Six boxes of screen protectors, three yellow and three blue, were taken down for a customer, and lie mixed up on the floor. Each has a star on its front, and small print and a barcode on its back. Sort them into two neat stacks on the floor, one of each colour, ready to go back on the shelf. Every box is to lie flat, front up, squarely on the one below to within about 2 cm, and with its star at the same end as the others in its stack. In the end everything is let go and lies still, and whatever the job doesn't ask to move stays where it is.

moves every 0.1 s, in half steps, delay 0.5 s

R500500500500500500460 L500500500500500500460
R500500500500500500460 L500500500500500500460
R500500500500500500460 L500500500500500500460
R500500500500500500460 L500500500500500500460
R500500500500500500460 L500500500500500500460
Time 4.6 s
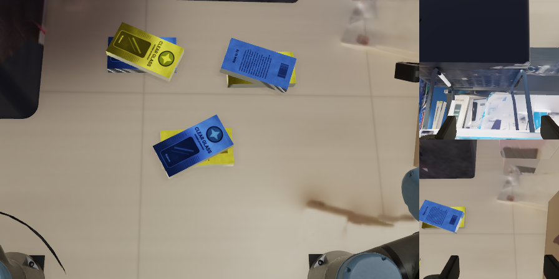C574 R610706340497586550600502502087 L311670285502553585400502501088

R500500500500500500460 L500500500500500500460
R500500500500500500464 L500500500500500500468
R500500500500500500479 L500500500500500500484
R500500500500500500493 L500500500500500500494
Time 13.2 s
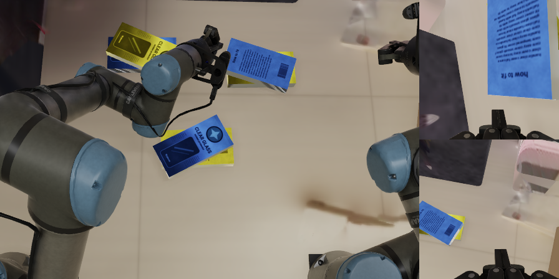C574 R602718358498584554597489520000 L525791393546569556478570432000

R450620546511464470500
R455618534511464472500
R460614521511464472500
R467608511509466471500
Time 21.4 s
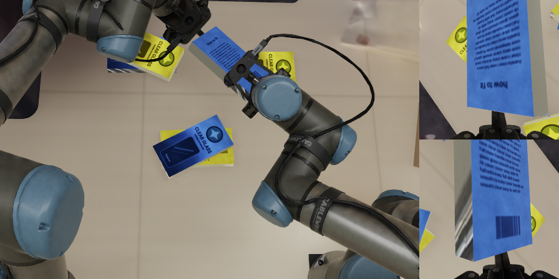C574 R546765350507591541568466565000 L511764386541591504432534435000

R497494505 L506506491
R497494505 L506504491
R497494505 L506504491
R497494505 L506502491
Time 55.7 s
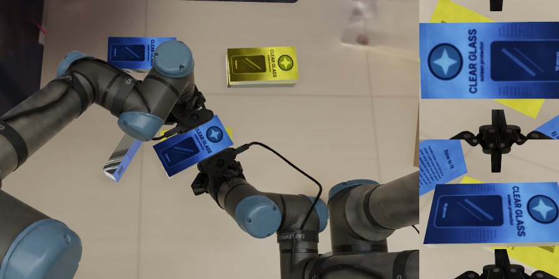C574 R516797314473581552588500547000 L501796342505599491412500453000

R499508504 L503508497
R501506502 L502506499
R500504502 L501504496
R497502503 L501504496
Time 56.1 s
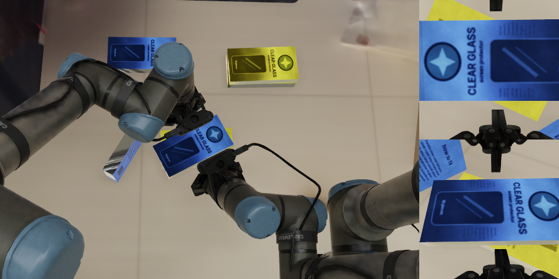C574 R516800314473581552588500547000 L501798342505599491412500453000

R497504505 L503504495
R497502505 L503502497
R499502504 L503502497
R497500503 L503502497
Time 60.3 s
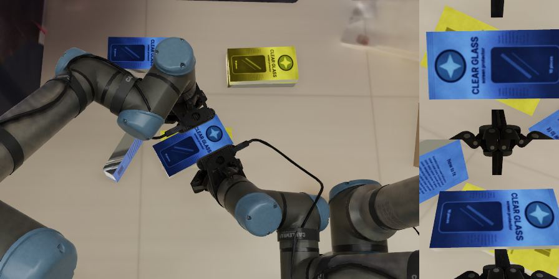C574 R516793315473581552588499547000 L502792341505599491412500453000

hold
R500510500 L498512501
R500518500498498500500 L498522501
R502526500496498499500 L498530501
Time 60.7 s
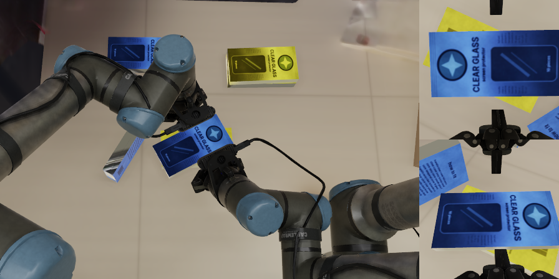C574 R516791315473581552588499547000 L502790341505599491412500453000

R502524500 L498528500
R502524500497500497500 L498526501
R502522500 L498524501
R502518500 L498522501
R502516500498500500500 L498520500
R504514499 L498518500
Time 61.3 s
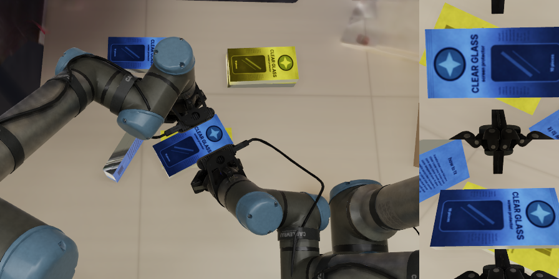C574 R516794315472582551588500548000 L502793341505599491412500453000

R502514499 L498516500
R502512499498500500500 L498516500
R502512500 L498514501
R502510500 L498512501
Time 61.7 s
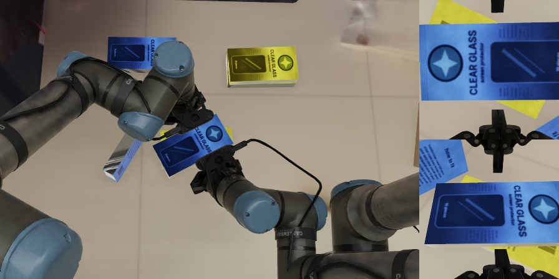C574 R516798315473582550588500548000 L501797342505599491412500453000

R501508502 L500508500
R501508502 L501508496
R501508502 L501510496
R502506500 L501508496
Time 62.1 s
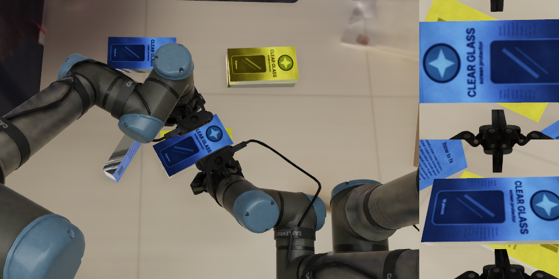C574 R516800314473583549588500548000 L501799342505599491412500453000

R501504502 L501506496
R499504504 L501504494
R499504506 L501506494
R497504503 L503504495
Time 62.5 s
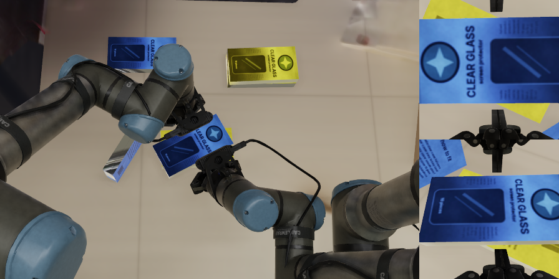C574 R516801315473583549588500548000 L501800342505599491412500453000

R499502504 L503504495
R499502504 L503504495
R499500504 L501504494
R497502503 L503502495
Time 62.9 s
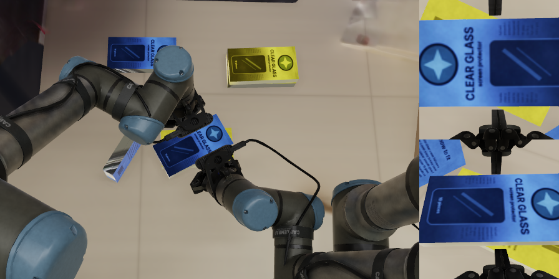C574 R516802315473583549588500548000 L501801341505599491412500453000

R497500505 L504502493
R497502505 L504500493
R499500506 L503500495
R499500504 L502500492
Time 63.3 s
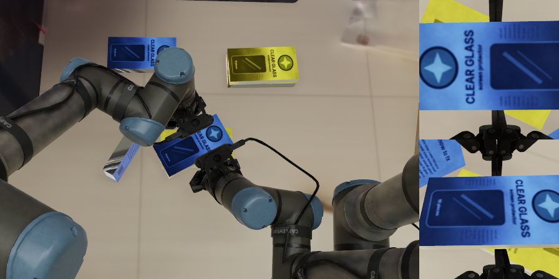C574 R515802316473583549588500548000 L502801340505599491412500453000

R499498504 L504502493
L504502493
L503502495
L503502495
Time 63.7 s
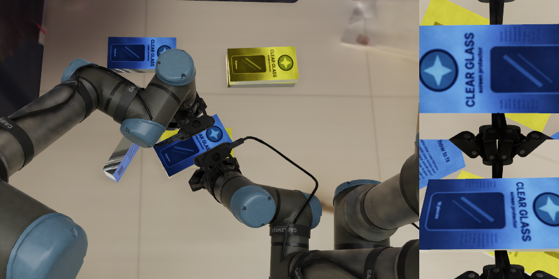C574 R515802317473583548588500548000 L502802340505599491412500452000

L503502495
L504502493
L504502493
L504502493
R499492504 L504496493
R499486504 L504490493
R499462504 L504466493
R498444501 L504448493
R498454501 L504458493
R498478501 L504484493
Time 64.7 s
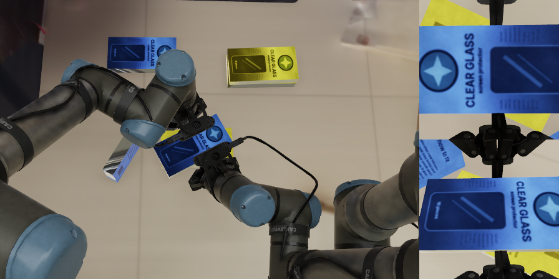C574 R515802317474584548588500548000 L502801340504600491412500452000

R499496504 L504502493
R499496504 L504502493
R499496504 L504502493
R497496503 L504502493
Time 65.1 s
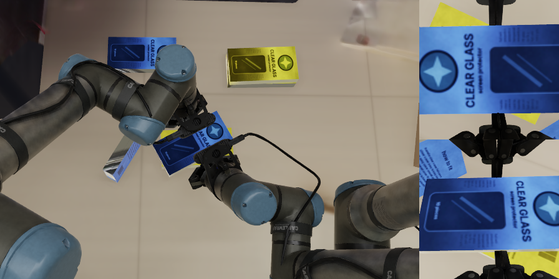C574 R515798317474584548588500548000 L502796340504600491412500452000

R497496503 L504502493
R497496503 L504502493
R500496502 L504502493
R500498502 L504502493
R497474505 L501480496
R496452507 L500456498
R483430529500506500500 L491436520500506500500
R473428545500510500500 L484434541500510500500
R460426564500514500500 L475432562498514500500
R457426568500516500500 L472432565498514500500
R456428572500516500500 L471432569498516500500
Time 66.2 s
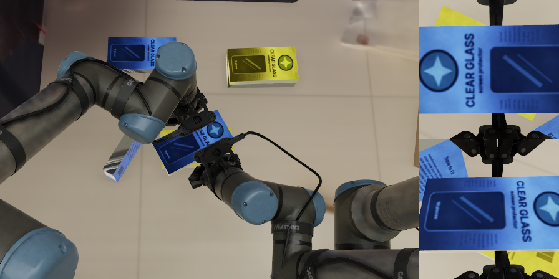C574 R515793317474584548588500548000 L502792340504600491412500452000

R457430570502516500500 L472436565498516500500
R468450556501512502500 L478456548498512500500
R478470540502508500500 L486476534498508500500
R487486530500506500500 L491492520498506500500
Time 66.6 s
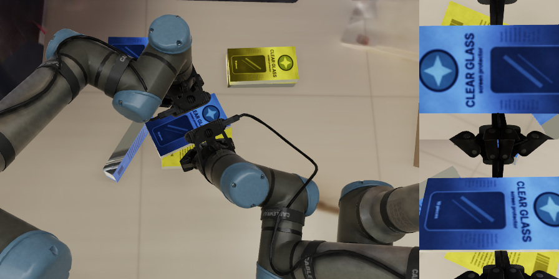C574 R509781325477584549590500543000 L499779349504600491409500458000

R483492529500506500500 L491500520498506501500
R482500531500508500500 L491508522498506500500
R485506529502506500500 L491514520498506501500
R485508529502506500500 L491516520498506500500
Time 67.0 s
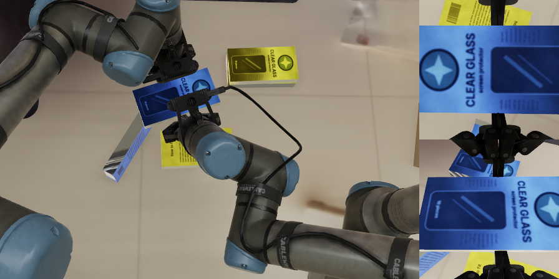C574 R502770336481584551594500535000 L494769361503600491406500465000

R485512529501506502500 L493518519498506500500
R485514529500506502500 L491522519498506500500
R485514527502506500500 L493522519498506500500
R485514527502506500500 L493522519498506500500
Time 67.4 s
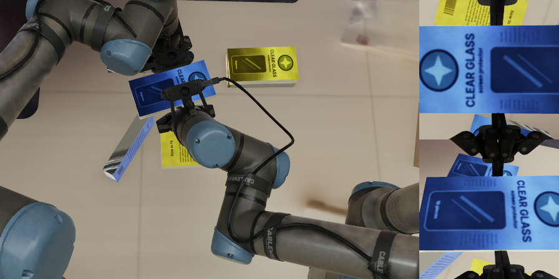C574 R499770340483584551595500531000 L491768365503600491405500469000

R485514527502506500500 L493522519498506500500
R485514529500506502500 L491522519
R487512528500506500500 L491522519498506500500
R487512528502506500500 L491522519498506500500
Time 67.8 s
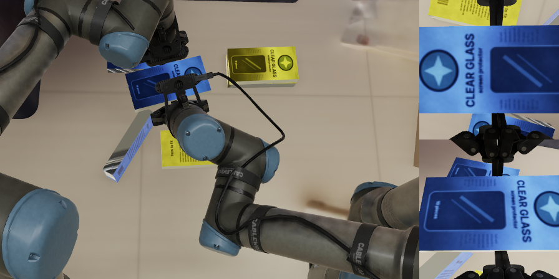C574 R497772344485584552596500529000 L490770370502600491404500472000

R487514528502506500500 L493524519498506501500
R485516527502506500500 L491524519498504501500
R485514529502506500500 L491522519498506500500
R485514527502506500500 L491522519498506500500
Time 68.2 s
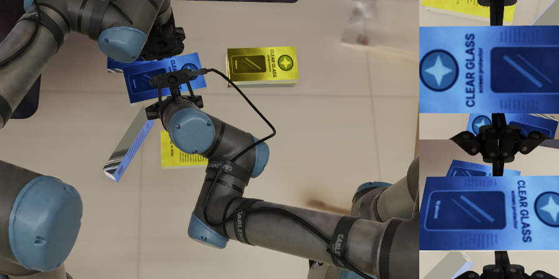C574 R494776349487584552597500525000 L488774374502600491403500475000

R487514530501506502500 L493522519498506500500
R487514528500506502500 L493524519
R487514528500506502500 L491522519498506500500
R487514528500506500500 L491522519498506500500
